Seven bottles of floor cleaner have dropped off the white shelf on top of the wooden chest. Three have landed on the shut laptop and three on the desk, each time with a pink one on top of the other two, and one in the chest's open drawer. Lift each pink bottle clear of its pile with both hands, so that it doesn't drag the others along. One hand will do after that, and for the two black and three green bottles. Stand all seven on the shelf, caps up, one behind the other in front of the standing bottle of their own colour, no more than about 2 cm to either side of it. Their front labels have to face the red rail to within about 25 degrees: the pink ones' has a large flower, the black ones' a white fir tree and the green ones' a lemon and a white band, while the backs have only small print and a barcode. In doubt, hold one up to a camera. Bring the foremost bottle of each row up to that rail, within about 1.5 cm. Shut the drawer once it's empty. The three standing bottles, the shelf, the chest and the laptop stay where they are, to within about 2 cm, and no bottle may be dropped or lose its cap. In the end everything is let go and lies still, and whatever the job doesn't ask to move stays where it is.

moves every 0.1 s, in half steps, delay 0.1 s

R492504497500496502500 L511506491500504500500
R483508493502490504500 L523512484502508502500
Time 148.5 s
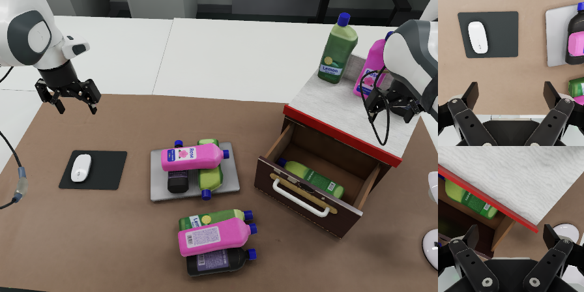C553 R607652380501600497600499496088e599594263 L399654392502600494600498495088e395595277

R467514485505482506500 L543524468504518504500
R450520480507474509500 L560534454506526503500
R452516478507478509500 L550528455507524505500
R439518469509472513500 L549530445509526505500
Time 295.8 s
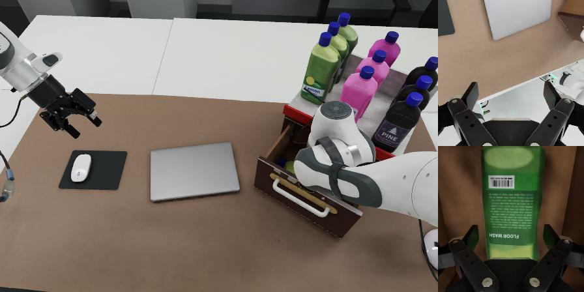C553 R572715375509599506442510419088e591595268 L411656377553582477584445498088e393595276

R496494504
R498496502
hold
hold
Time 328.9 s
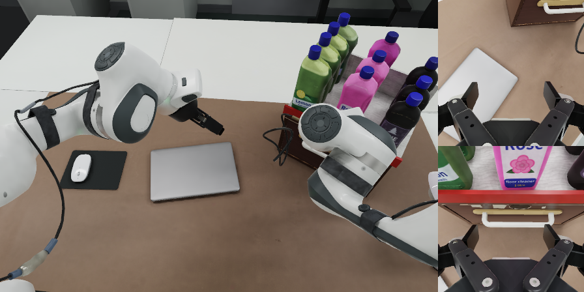C553 R573669382535578552581502442088e598591243 L492656383550583524567481428088e392594270

R491514449490500503500
R492514451492500503500
R492512451492502501500
R492508457494500501500
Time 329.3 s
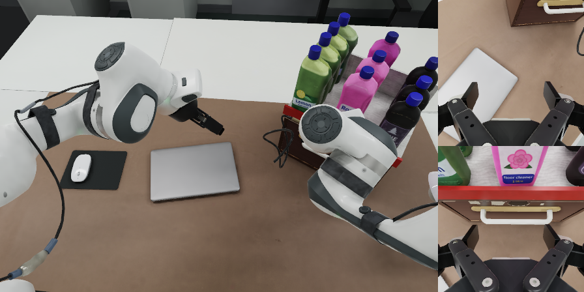C553 R573671379535579550581501442088e598591241 L492656383550583524567481428088e392594270

R495500466
R498496480
R501496492
hold
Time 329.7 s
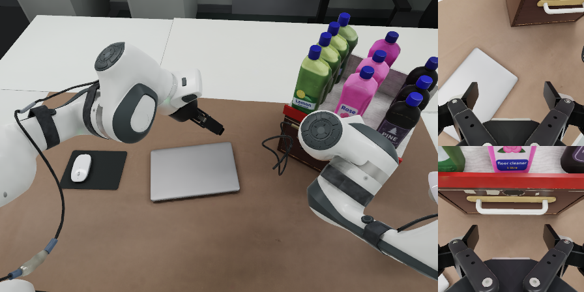C553 R572671375534580549581500442088e600591239 L492656383550583524567481428088e392594270

R501502506
R499504508
R499504508
R499504508
R499504508
R499504508
R499502508
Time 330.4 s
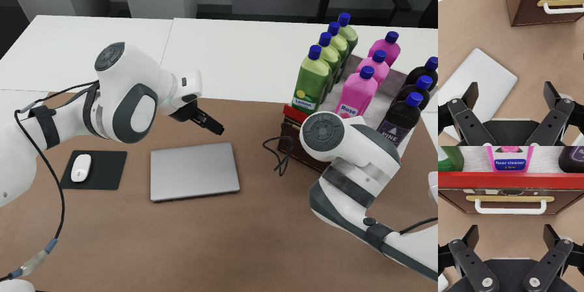C553 R572671374534580549581500442088e600591238 L492656383550583524567481428088e392594270

R499502508
R499498508
R499496508
R499494508
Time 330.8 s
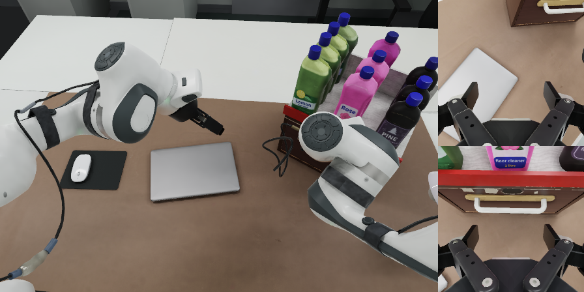C553 R572672374535581548581500442088e600591239 L492656383550583524567481428088e392594270

R499496506
R500498504
hold
hold
